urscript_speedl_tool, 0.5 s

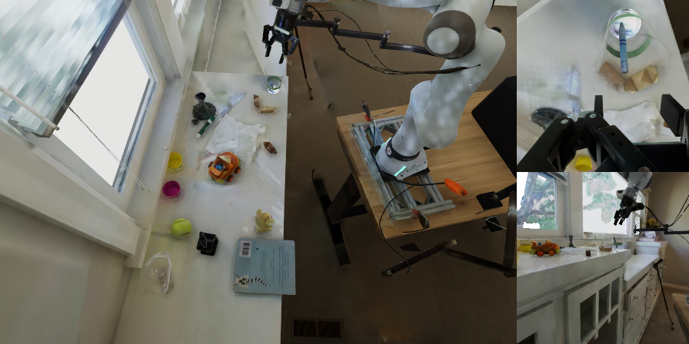R 61 748 869, -26 90 -34, 83 3 -56, 58. Camera 914, 0 89 45, 100 0 0

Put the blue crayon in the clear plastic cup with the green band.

speedl(in_tool([0.001, 0.000, 0.003, 0.00, 0.01, -0.01]), a=5)
rq_move(1)
